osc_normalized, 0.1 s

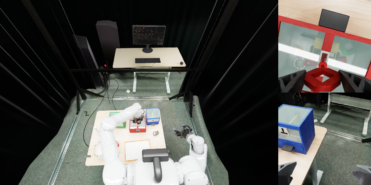R 361 -294 241, 78 24 -57, 30 -96 0, 79. L 480 84 139, -1 1 -100, -24 97 1, 42. Camera -57 72 1274, 64 -1 -77, -3 -100 -1

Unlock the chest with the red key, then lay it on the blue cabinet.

[0.000, 0.000, 0.000, 0.000, 0.000, 0.000, -1.00, -0.002, -0.001, -0.001, -0.001, 0.006, -0.038, 1.00]
